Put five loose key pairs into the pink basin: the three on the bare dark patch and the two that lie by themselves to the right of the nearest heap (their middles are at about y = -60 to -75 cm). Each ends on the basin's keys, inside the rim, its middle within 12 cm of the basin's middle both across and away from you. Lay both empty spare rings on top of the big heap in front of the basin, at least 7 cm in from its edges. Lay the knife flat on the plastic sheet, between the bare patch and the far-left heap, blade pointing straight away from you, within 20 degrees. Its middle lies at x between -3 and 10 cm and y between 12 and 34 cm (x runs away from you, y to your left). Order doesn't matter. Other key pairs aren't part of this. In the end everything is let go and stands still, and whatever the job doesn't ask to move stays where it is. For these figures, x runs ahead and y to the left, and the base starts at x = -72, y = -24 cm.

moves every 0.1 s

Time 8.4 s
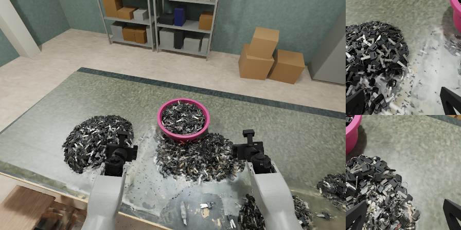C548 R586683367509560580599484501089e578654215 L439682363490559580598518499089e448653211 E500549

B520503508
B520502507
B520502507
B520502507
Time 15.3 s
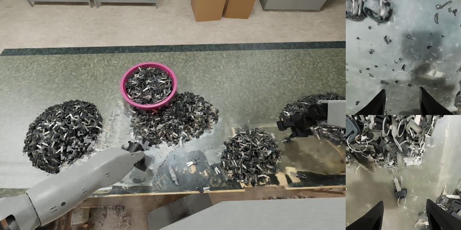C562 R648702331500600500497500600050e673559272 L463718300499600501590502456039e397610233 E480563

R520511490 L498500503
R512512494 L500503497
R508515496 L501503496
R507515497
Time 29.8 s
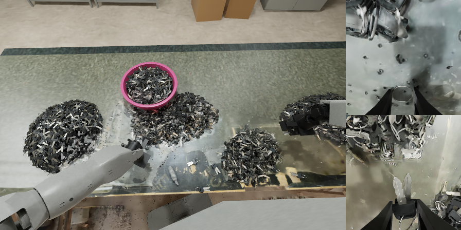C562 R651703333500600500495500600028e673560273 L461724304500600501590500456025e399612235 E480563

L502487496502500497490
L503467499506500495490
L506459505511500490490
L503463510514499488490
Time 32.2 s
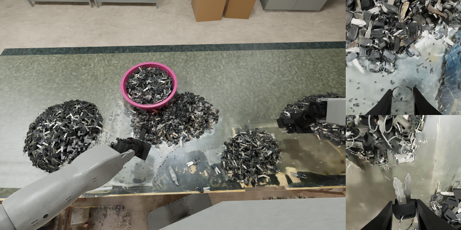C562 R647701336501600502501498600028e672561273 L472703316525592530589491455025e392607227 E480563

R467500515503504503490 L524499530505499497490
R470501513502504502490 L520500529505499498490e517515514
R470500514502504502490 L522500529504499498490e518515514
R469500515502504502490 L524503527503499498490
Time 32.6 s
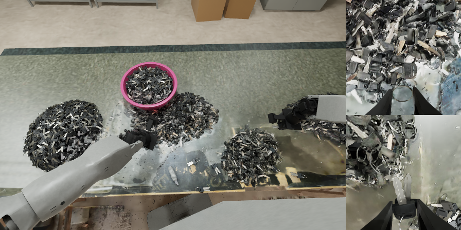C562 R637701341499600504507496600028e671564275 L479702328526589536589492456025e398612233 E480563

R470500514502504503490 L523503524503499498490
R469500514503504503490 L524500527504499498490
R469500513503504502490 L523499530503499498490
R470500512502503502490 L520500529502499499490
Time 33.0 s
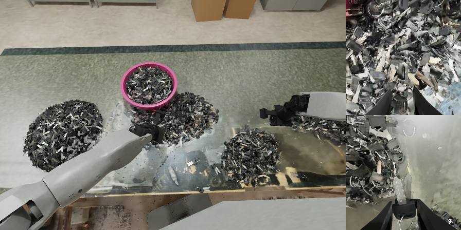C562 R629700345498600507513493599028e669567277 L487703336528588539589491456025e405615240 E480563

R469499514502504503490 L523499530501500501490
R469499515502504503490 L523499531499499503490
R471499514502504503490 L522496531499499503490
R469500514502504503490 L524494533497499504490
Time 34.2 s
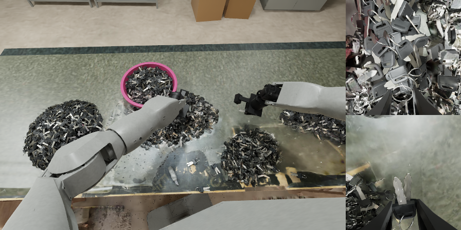C562 R599698361492598516533487594028e661581285 L512708365512596525591499459025e443614273 E480563

R469499512502503503490 L502506509
R469499515502505503490 L499501507
R465499517502506503490 L498504505
R460498519503505504490e482525508 L497504503500500501515
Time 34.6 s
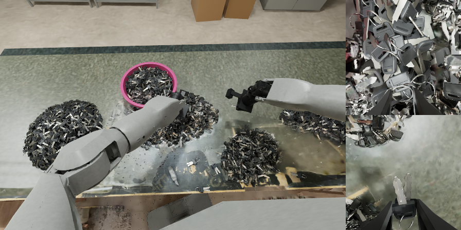C562 R587696368490597520540485590028e655587289 L511711367512596524592499460026e446614274 E480563

R458499516502505504490 L498501503500500501515
R461501514502505504490 L499500502501500501513
R463504510500505503490
R463501514501505504490 L498500502
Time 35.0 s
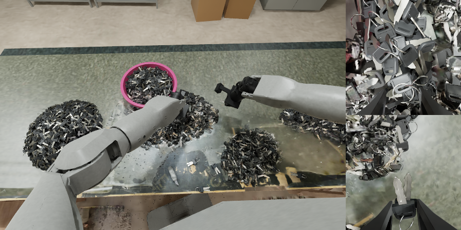C562 R573696374488597523547485587028e648595292 L511711367511596525592500460038e446614274 E480563

R462498516502505504490 L499500502
R461496518503506504490 L499489499
R461498517502506504490 L499478496501500499500
R461500515501505504490e475514514 L501472494
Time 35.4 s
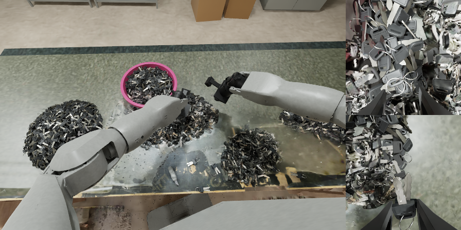C562 R562694381485595528554484583028e641602294 L514707366512596525591499459038e444613274 E480563

R461500514501505504490e475511515 L492481487503500498500
R461495519502505504490 L491490478505500496500
R462494520503505505490 L491497471505500495500
R460496518502505505490 L492502467504500495500e466505476
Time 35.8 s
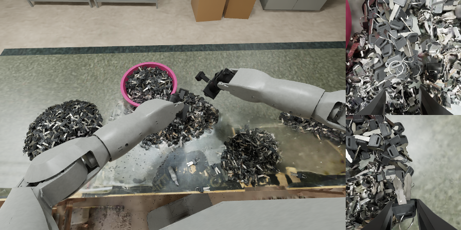C562 R548693388483593531562486577028e631607300 L511699359517593532591497459038e431613267 E480563

R461499515501505504490 L495503465504500495500e469505475
R461500514501505504490e471509514 L496499469504500495500
R459498515502505505490e471506515 L495498470505500494500
R460494519502505505490 L494499469505500495500
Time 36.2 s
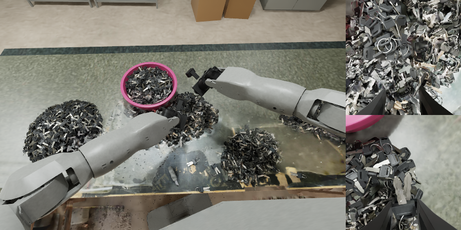C562 R535693394481592534568488572028e620611304 L511697348525589539590493458038e421615258 E480563

R462493521503505504490 L493500468504500495500
R460496518502505505490 L496503479502500497500e488510476
R459499514501505505490e467505513 L497504491e498510485
R460500514501505505490e468502514 L499504498
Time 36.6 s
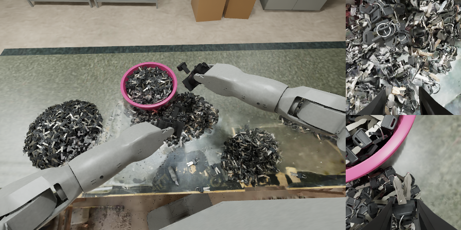C562 R522693401479590537574490566028e608614308 L508698341528587541590491458038e416617251 E480563

R461495518502504504490 L502503497
R461494521502505504490 L502501499
R460496517501505505490
R458499515501504505490
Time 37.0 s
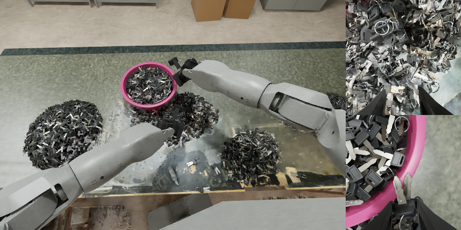C562 R509691409477588541579492561028e595614312 L508698341528587541590491458038e416617250 E480563

R458500514501504505490e462499510
R460498515502504505490e462497510
R461495518502504504490
R461497518502505504490
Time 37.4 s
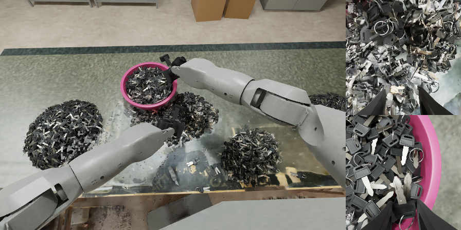C562 R497691415475586544583496555028e582614315 L508698341528587541590491458038e416617250 E480563

R461498516501504504490
R471498507501502503490
R476502505501501503490
R480507507
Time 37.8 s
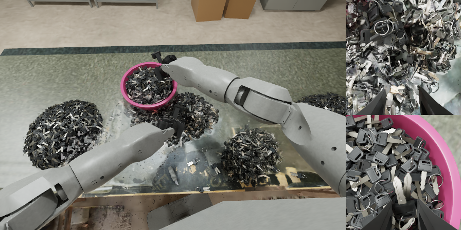C562 R486691419472584546585499553028e569613316 L508698341528587541590491458038e416617250 E480563

R486511508
R485505505500501500490
R484504502
R484505501
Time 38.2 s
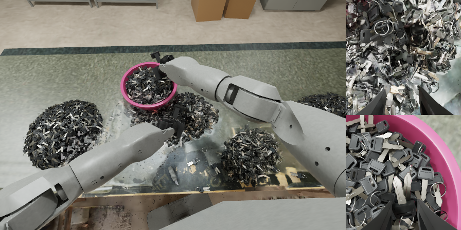C562 R483694422473585546586500551028e561611316 L508698341528587541590491458038e416617250 E480563

R489506501
R492506502
R492506502
R490506501
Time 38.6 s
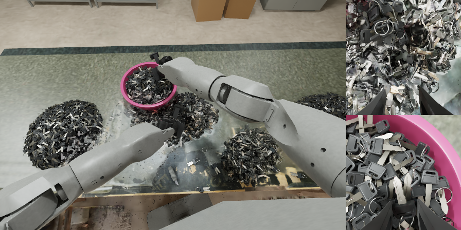C562 R482697423474585546586499551028e555610316 L508698341528587541590491458038e416617250 E480563

R489504500
R491501499501499501515
R494500499500499501515
R498502498500500500513
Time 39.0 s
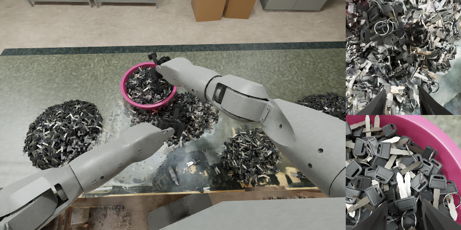C562 R480697423472584546586500551041e552609316 L508698341528587541590491458038e416617250 E480563

R497502498
R499502499
R498501499
R498501499
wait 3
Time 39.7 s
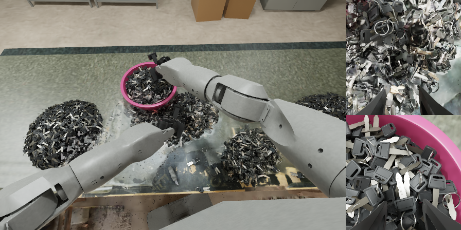C562 R480697423473584546586500551041e552609316 L508698341528587541590491458038e416618250 E480563

hold
hold
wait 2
R506488497 L498502491499496496509
R510474493 L497503482497491492509
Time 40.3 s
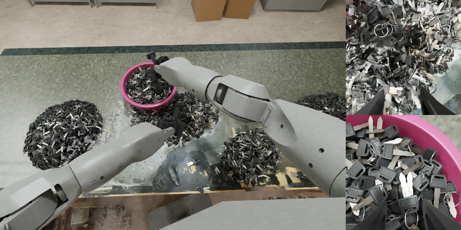C562 R477693421473584547585499552041e555610316 L510696341530586542591488461044e415618249 E480563

R512470493 L497505477497491491505
R532486492500500499510 L493512472495491493500
R540500484499499498510 L493510474495491492500
R540507477498498497506 L496505478496491492500
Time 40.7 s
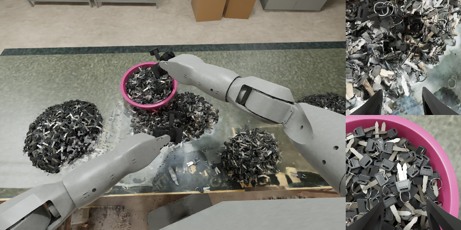C562 R485685417472584546585499553050e573613316 L508698332534585541593475473046e412622240 E480563

R539509475498498497500 L496505477495491492500
R536507476498497497500 L496507476494490493500e497512471
R535506478498497498500 L495507475494490493500e497512470
R537506480499498497500 L496509473493490493500
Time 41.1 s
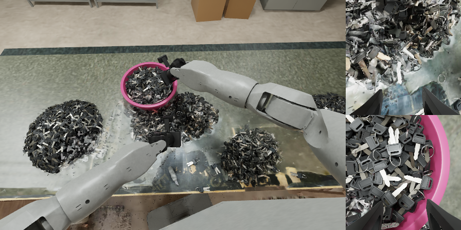C562 R497687407473586543582497557050e590616312 L507698325537584540593464488046e411625230 E480563

R538506479499498497500e544494496 L497509471492491494500
R537507477498497497500e544491497 L495507476493491495500
R538505479498497497500 L496504478492491496500
R538500484499498498500 L495506477491490496500
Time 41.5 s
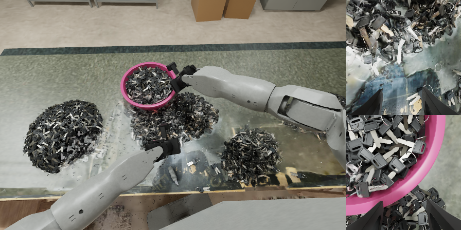C562 R509689398474588540579495561050e605613309 L506699316538585535591458504046e409626223 E480563

R536502481499498498500 L496505477492490496500
R537506477499497497500 L496506476491491497500
R537509475498497497500e537485495 L496507475491491498500
R537508476498497497500e536483496 L496506477491491499500
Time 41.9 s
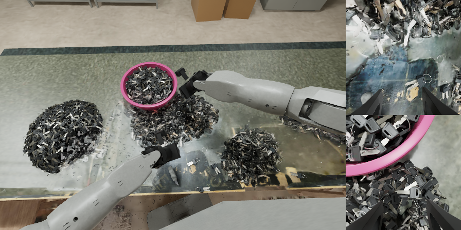C562 R521692387475590537576494565050e618610306 L504700308537588530587456521046e409628217 E480563

R537504480498498497500 L496509472492492499500
R535497486500498498500 L495513468493492499500
R534501481499497498500 L494516465493493499500
R536505477498497497500 L494520468493496502500
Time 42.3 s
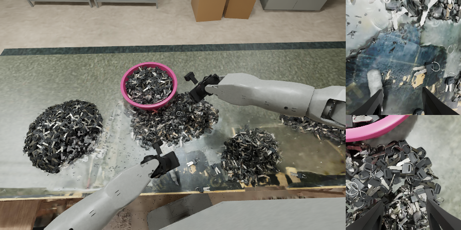C562 R532690381476590535573493568050e629604303 L502704297535590525585458533046e408628210 E480563

R537508475498497496500e530481492 L494522473494498505500
R536506476498497496500e528480493 L496521476495499506500
R535503478498497497500 L498518485494500507500
R534497484499498498500 L499517491492500509500e506503518
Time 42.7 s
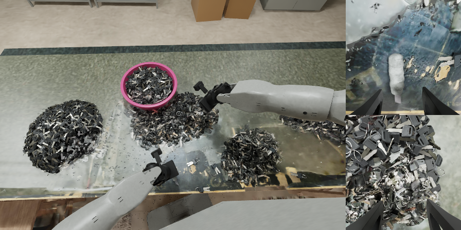C562 R544693370479592531569492571050e639598300 L500712287525595517588470537046e409629209 E480563

R534501481498498497500 L501514498493500509500e507502527
R536505477497497496500 L500509506494500509500
R535507474497497496500 L497507512494499510500
R535505476497497496500 L495509510493500511500e490461591
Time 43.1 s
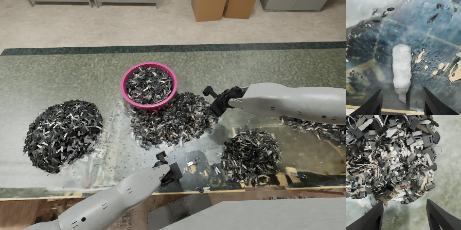C562 R556693362481594528566491575050e648592295 L502716284517598507590482539046e410627221 E480563

R535504477498497496500 L493506511495500510500e493467574
R536504477498497496500 L492504511497500509500e495473558
R535505476497497497500e520479490 L490502512499499507500e497480542
R536505476497497497500e519479490 L491500512500499505500e498487525
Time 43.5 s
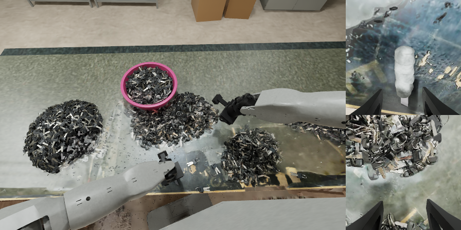C562 R568696351484596523562491578050e655585291 L501717285510599503591490539046e408620236 E480563

R535502479498497496500 L494499511
R532497485499498497500 L498499507
R533501480498497497500 L498503500
R535504476497497497500 L499503499
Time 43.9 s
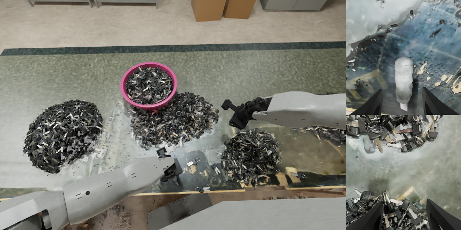C562 R579695345487597521558490581050e661578287 L500716288509600504591490539046e408618239 E480563

R536505474497497496500 L499503499
R535504476497497497500 L499502499
R534503477497497497500
R535503477497498497500
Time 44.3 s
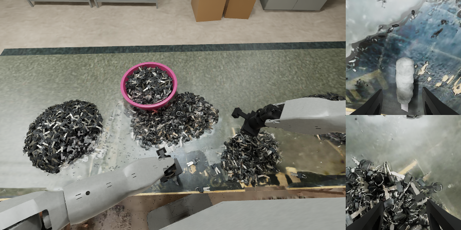C562 R591696335490598517553491584050e666572282 L500717288508600504591491540046e408618239 E480563

R534503476498497497500
R534503475498497497500
R534503475497497497500
R534503475497497498500
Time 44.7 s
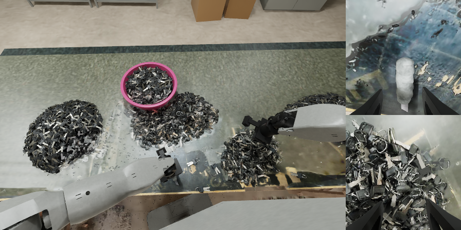C562 R603697326492599513549492587050e670566277 L500717288508600504591491540046e408618239 E480563

R534503476497497498500
R535503476497497497500
R535503476497497497500
R534503476498497498500
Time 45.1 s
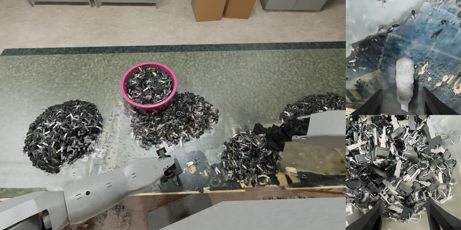C562 R614699317494599510544494590050e673560272 L500717288508600504591491540046e408618239 E480563

R534503475498498498500
R534503474497498497500
R534503474496497498500
R533502477497497498500
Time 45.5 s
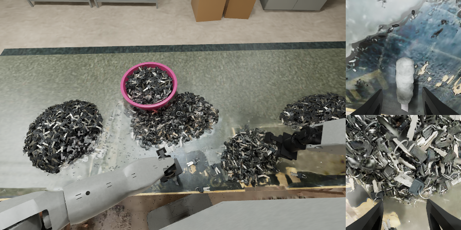C562 R624699309496600507540496592050e675555269 L500717288508600504591491540046e408618239 E480563

R534502476497497497500
R536503476497497497500
R535503476497497498500
R535504476498497498500
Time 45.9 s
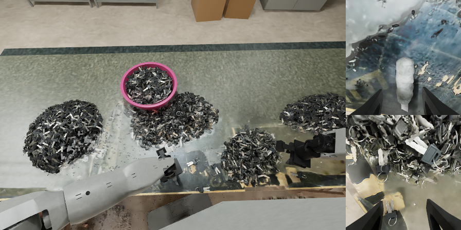C562 R637701299498600503535498594050e676550266 L500717288508600504591491540046e408618239 E480563

R535505475498498498500
R534505475497498498500
R533509477498499498500e500495502
R532513479e499499504
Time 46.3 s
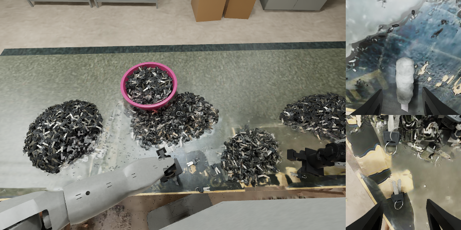C562 R647703291499600500532500595050e677547264 L500717288508600504591491540046e408618239 E480563

R531517476499499499500
R529517474
R520518479497500498500
R504517493
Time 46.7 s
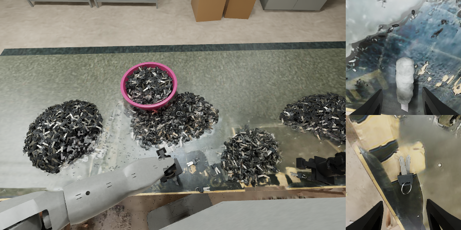C562 R658708283502600498531501595050e676548265 L500717288508600504591491540046e408618239 E480563

R498517501
R501515499
R503511498
R503510497
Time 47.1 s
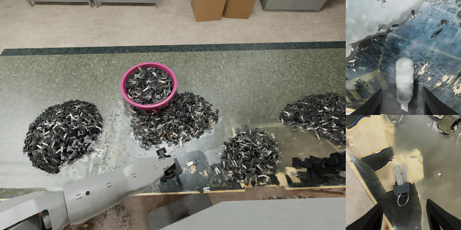C562 R657713285501600500531500595050e676553266 L500717288508600504591491540046e408618239 E480563

R503509496
R502509497
R502509497
R502508497
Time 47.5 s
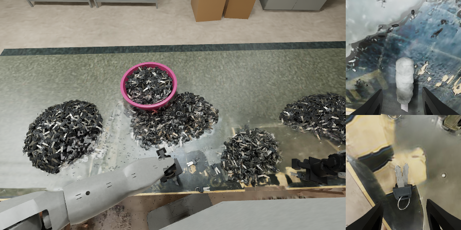C562 R658716284501600500531500595050e675555266 L500717288508600504591491540046e408618239 E480563

R502505497
R501502497
R501501498
R502501498
R501501499
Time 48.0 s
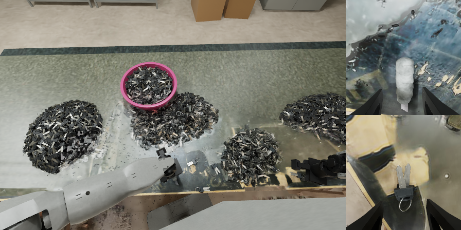C562 R658716284501600499531500595050e675556267 L500717288508600504591491540046e408619239 E480563

hold
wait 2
R500507500501503500500 L503506501
R500513500501505500500 L506511502500499499500
R498516498 L506514501e511518485
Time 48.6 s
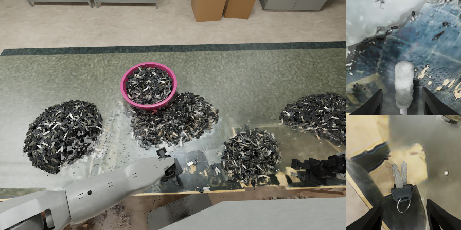C562 R659719284502600500535499594050e675558267 L501719289509600505591490541046e409620238 E480563

R495516498 L505513499e511520479
R496514500 L503516494
R498514500 L501518490
R498509499500500500462 L500510497500501500463e506510490
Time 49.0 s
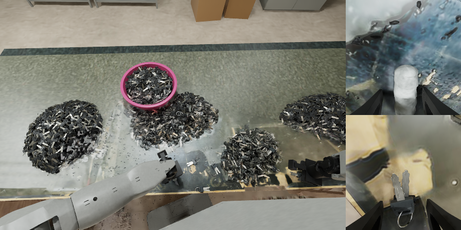C562 R658723284501600500535499594044e674562268 L501724288509600504591490541040e412625233 E480563

R498505498500500500462 L502502502501500500463e504508492
R499502499500500500475 L501502498500500500476
R499501500500500500485 L501503494498501500489
R499501499500500500485 L500504495498500500489
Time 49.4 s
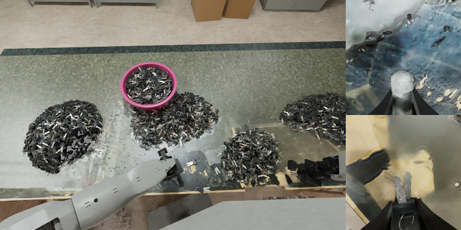C562 R658724284501600501535499594028e674562268 L501723290509599506591489541021e413626232 E480563

R499501500500500500485 L500504495498500500489
R498486501 L496489496501500497490
R497471502 L493474497504500495490
R494464506 L489473500507500492490
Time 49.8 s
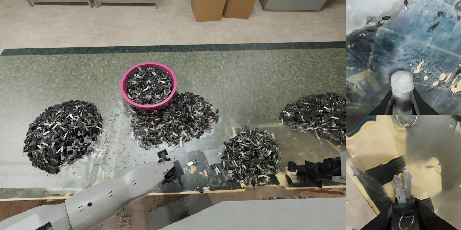C562 R655718281500600499535501593028e675558267 L502718287515599507590483539021e409624229 E480563

R500467512 L484483506509499492490e478493472
R496475513 L484491506508499493490e484496473
R494486507 L491497500504499496490
R495489504 L497499492501501496490
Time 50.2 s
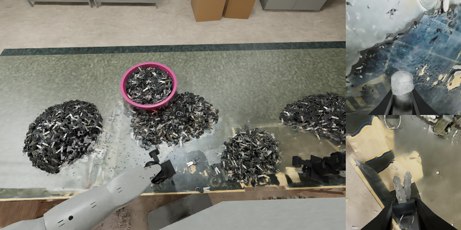C562 R655709285501600500536499593028e676550265 L496715288522596516588473539021e402621221 E480563

R495489505 L499495501503501496490
R493489505 L498492506504500496490
R499489508 L494494506504499497490
R499491506e499492503 L493496505504499498490
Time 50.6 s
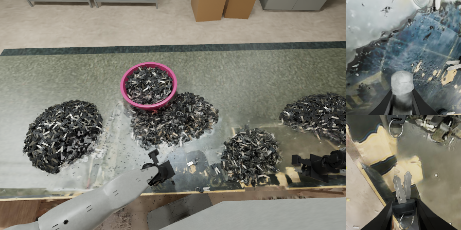C562 R653706286501600500536500593028e676548265 L496713289528594519587467538021e401620219 E480563

R498492505e499492504 L495496503503500498490
R498493500 L497496503503500497490
R500493492 L497495504503500497490e497501490
R502495494 L496497504e499502491
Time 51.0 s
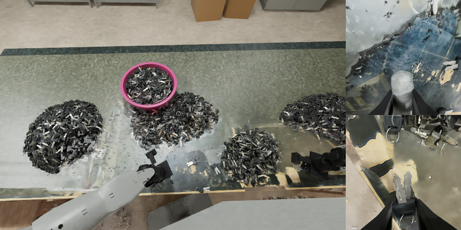C562 R651703287501600501535499594028e676545266 L495712289530593522585463537021e399619216 E480563

R501497501
R501499502 L502499500
R500499502 L501498503
L501498503
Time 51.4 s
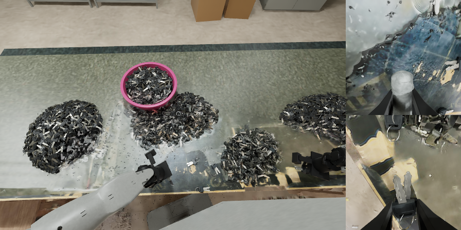C562 R651703287501600500535499594028e676545265 L494712289531593522585463537021e399620215 E480563

L501499502
L500499502
L500499502
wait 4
R487500509501501501490 L498501501503505501490
R475499517502502502490 L495502501505510502490
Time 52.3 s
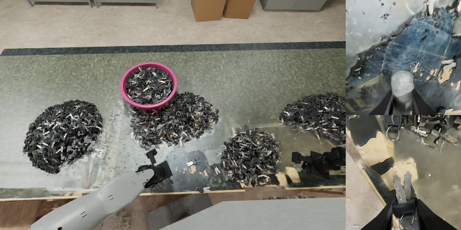C562 R650702288501600500536499593028e676545266 L495712289532592523587462531020e399619215 E480563

R467499522503503503490 L493503499505511503490
R466499523503503503490 L489501503505511503490
R465501520502503503490 L489500504506512503490
R466501520502503502490 L489500504505511504490e497499494
